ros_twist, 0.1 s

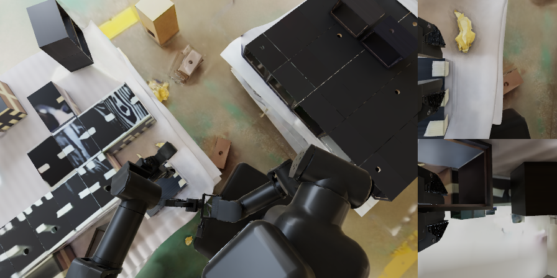R 358 100 106, 90 44 0, -1 0 100, 10. L 412 -44 132, -7 -23 -97, -96 27 0, 30. Camera 227 -84 1056, 10 -16 -98, -86 -51 0

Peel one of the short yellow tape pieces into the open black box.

right_twist: {linear: {x: 0.000, y: 0.000, z: 0.000}, angular: {x: 0.00, y: 0.00, z: 0.00}}
right_gripper: {position: 0.000}
left_twist: {linear: {x: 0.003, y: 0.007, z: -0.027}, angular: {x: 0.00, y: 0.00, z: 0.00}}
left_gripper: {position: 0.029}
